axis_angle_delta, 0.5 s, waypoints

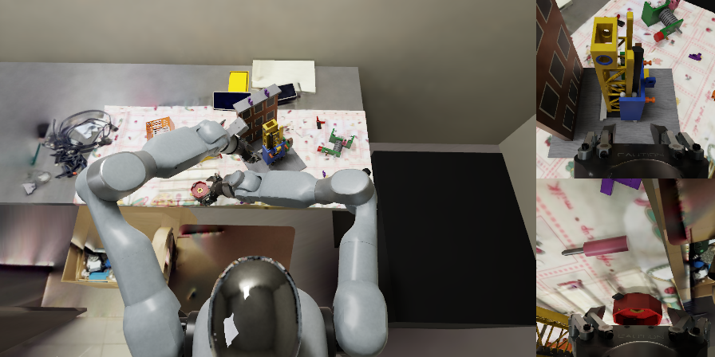R 519 229 20, 26 66 -71, -93 36 -1, 86. L 614 15 125, 27 -43 -86, -85 -53 0, 48. Camera -1 -19 1221, 43 -1 -90, -2 -100 0

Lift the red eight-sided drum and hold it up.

right position: 0.1 0.5 -0.3; rotation: 0.97 -0.12 0.22 0.1; gripper: 8.7
left position: 0.0 0.0 0.0; rotation: 0.57 0.50 -0.65 0.1; gripper: 4.8
